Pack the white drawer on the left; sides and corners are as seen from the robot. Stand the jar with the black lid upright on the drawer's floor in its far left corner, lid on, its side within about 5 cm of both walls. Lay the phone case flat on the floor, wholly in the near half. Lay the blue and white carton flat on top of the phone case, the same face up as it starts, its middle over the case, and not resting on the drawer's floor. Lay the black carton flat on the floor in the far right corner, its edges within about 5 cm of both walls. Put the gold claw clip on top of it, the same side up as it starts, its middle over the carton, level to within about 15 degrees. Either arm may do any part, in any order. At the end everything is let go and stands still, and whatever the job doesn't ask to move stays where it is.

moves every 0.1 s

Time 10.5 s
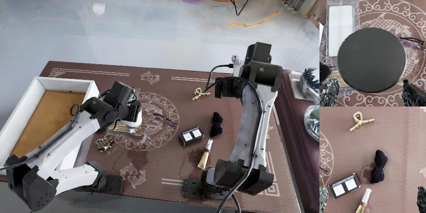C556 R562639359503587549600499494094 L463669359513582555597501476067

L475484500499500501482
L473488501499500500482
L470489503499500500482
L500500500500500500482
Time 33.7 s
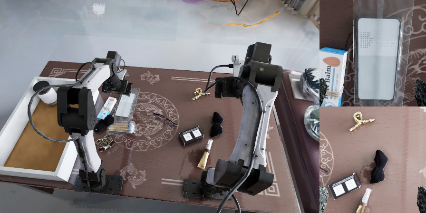C556 R562639359503587549600499494094 L447692397505598521599498484093

L504520488490500504500
L504521488489501504500
L503520488490500505500
L500518489490500505500
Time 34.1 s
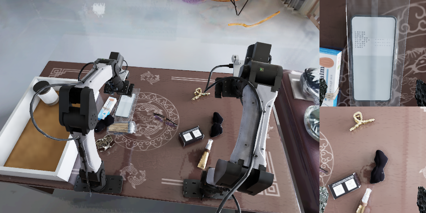C556 R562639359503587549600499494094 L449693397505598520599498483093

L498516490491500504500
L497515490491499504500
L496515490491499504500
L496515490491499504500
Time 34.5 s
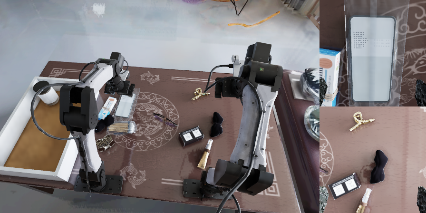C556 R562639359503587549600499494094 L449694397505598519599498483093

L497513490492500504500
L498508491494500503500
L499502494497500502500
L499499498
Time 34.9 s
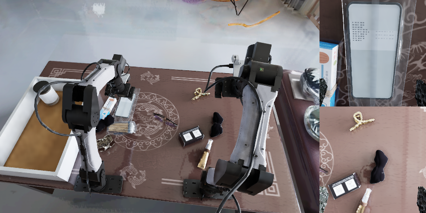C556 R562639359503587549600499494094 L449697395502599512599500484093

hold
hold
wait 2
L501512501
L502524501
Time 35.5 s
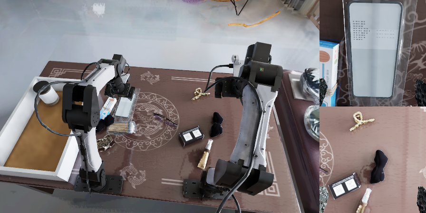C556 R562639359503587549600499494094 L449697394502599512599500484093

L502525501
L502531500
L502530502
L502528504
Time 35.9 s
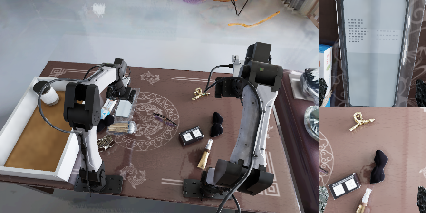C556 R562639359503587549600499494094 L449704394501599511599500484093

L502523503
L501521503
L501519502
L501520501
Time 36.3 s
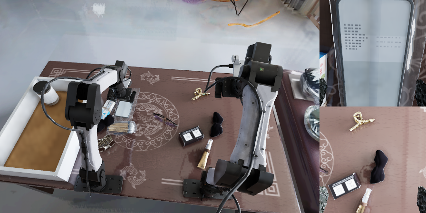C556 R562639359503587549600499494094 L449708395502599511599500484093

L501520500
L501520500
L501519500
L500517499
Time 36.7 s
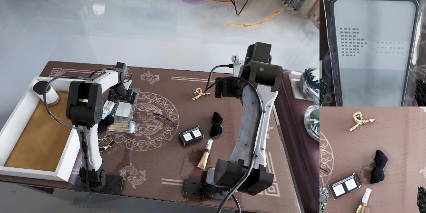C556 R562639359504587549600499494094 L449711396502599512599500484093

L500515498
L500512498
L500511498
L500511497
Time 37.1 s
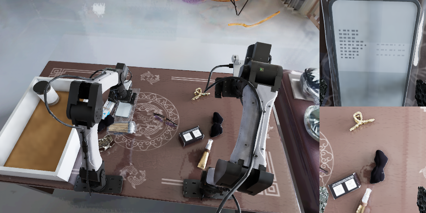C556 R562639359504587549600499494094 L449712396502599512599500484093

L500511497
L500509497
L500505500
hold
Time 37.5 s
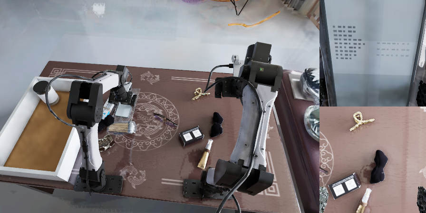C556 R562639359504587549600499494094 L449714395502599512599500484093

hold
hold
hold
hold
L500500499499499500493
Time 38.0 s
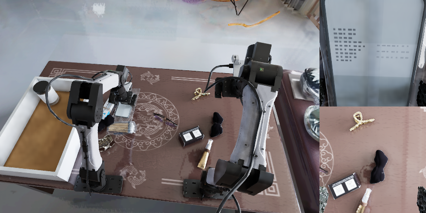C556 R562639359504587549600499494094 L449714396502599512599500484092

L500500499499499500493
L500500499500499500486
L500499499500500500486
L500499499500500500486
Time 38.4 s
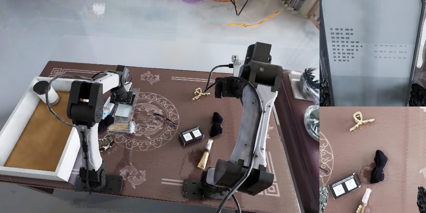C556 R562639359504587549600499494094 L449714396502599512599500484076

L500499499500500500486
L500499499500500500493
L499499499500500500493
L500499499500500500493
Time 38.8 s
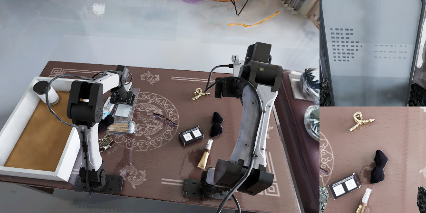C556 R562639359504587549600499494094 L449714396502599512599500484076

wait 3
L499485499
L499471499
L493451497500494500490
L486432493501488500490
L479420492504481500490
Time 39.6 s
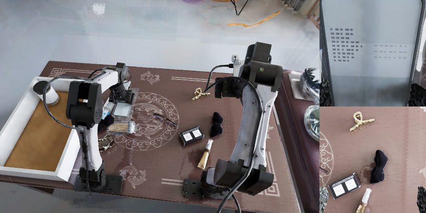C556 R562639359504587549600499494094 L448707393500600509599500489076

L473416488505476500490
L465427483503473500490
L460439479502471500490
L459453475501473500490
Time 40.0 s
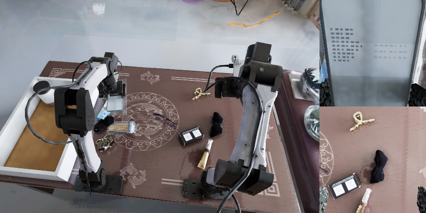C556 R562639359504587549600499494094 L439690389498599511599501514076

L459459474501475500490
L464465477502479500490
L463472474502481500490
L462479472501482500490
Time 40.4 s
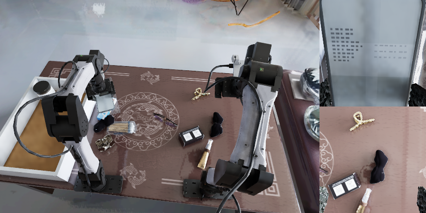C556 R562639359504587549600499494094 L428683383495599511594501534076

L459482469500482500490
L470484478501487501490
L471485478502487501490
L469486476502486501490
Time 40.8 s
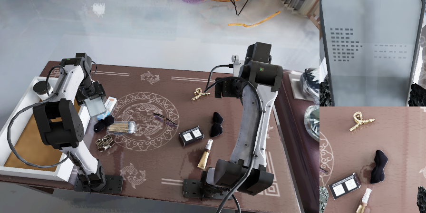C556 R562639359504587549600499494094 L419681376494599508588502548076

L464487473502484500490
L458485472503482501490
L460486471503482501490
L463487472502483501490
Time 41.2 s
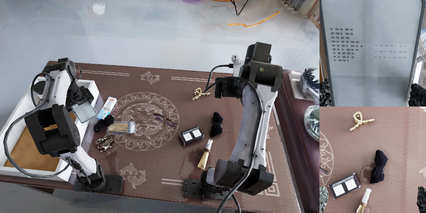C556 R562639359504587549600499494094 L408681369492599508579501561076

L463487472502483501490
L462487472502483501490
L463488471502483501490
L463488470502483501490
